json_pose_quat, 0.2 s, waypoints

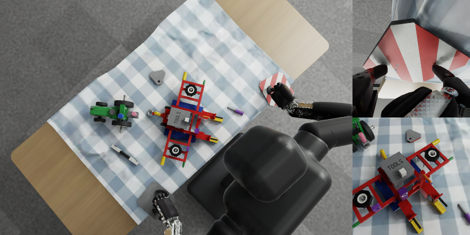R 147 -368 14, 23 -54 -81, 94 34 3, 64, tips 14 5 146, -2 92 141, -2 40 81, -17 39 79, -33 39 78. L 180 336 14, 39 28 -88, 61 -79 2, 65, tips 8 6 147, 22 94 138, 14 40 79, 28 40 75, 44 41 72. Camera 292 112 1104, 7 -7 -99, -70 -72 0
{"right": {"position": [0.147, -0.368, 0.014], "rotation": [0.262, 0.550, 0.776, -0.164], "gripper": 0.064, "thumb": [0.014, 0.005, 0.146], "index": [-0.002, 0.092, 0.141], "middle": [-0.002, 0.040, 0.081], "ring": [-0.017, 0.039, 0.079], "little": [-0.033, 0.039, 0.078]}, "left": {"position": [0.180, 0.336, 0.014], "rotation": [0.069, -0.917, -0.316, -0.235], "gripper": 0.065, "thumb": [0.008, 0.006, 0.147], "index": [0.022, 0.094, 0.138], "middle": [0.014, 0.040, 0.079], "ring": [0.028, 0.040, 0.075], "little": [0.044, 0.041, 0.072]}}

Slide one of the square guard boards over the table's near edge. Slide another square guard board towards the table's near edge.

{"right": {"position": [0.142, -0.368, 0.012], "rotation": [0.255, 0.554, 0.775, -0.165], "gripper": 0.062, "thumb": [0.015, 0.004, 0.146]}, "left": {"position": [0.177, 0.336, 0.012], "rotation": [0.070, -0.918, -0.317, -0.228], "gripper": 0.063, "thumb": [0.008, 0.005, 0.147]}}
